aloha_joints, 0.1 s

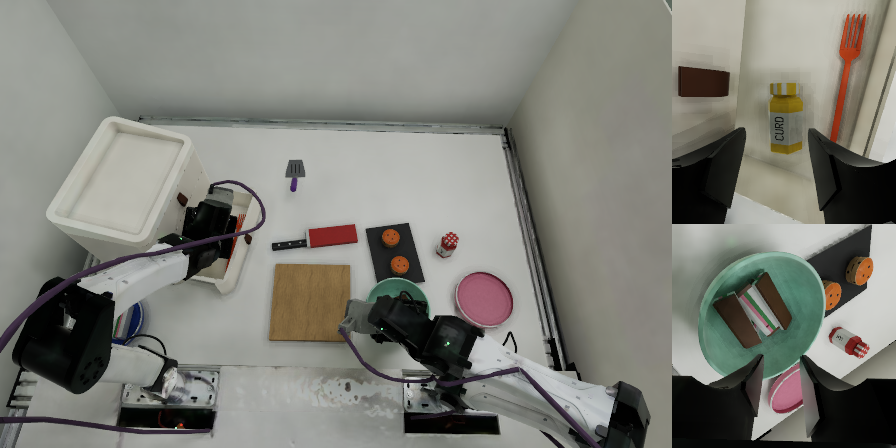R joints 61 46 31 -47 23 -30, 153 -199 118, 55 17 -82, 84 -13 53, 33. L joints -21 84 42 -11 -28 -4, 326 268 79, 65 26 -72, 0 -94 -34, 59. Camera -89 -42 963, 47 0 -88, 3 -100 2
[-0.360, 1.473, 0.729, -0.197, -0.493, -0.063, 0.65, 1.067, 0.798, 0.545, -0.825, 0.393, -0.523, 0.36]

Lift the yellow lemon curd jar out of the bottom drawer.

[-0.349, 1.525, 0.706, -0.099, -0.491, -0.062, 0.65, 1.067, 0.798, 0.545, -0.825, 0.393, -0.523, 0.37]
